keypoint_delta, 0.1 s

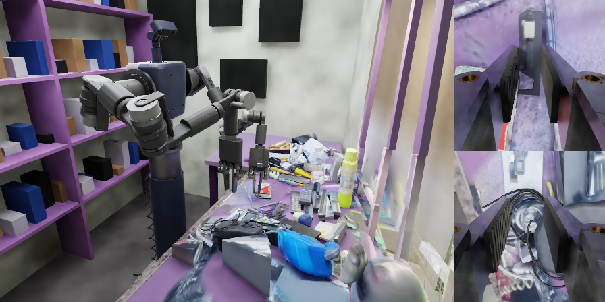R 14 491 947, 1 100 -1, 81 -1 -58, 26. L 135 614 1157, -8 95 -31, -100 -9 -3, 17. Camera 664, 0 34 94, 100 0 0

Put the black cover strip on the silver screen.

R500500500497500502504500497 L472502430491496497481493481
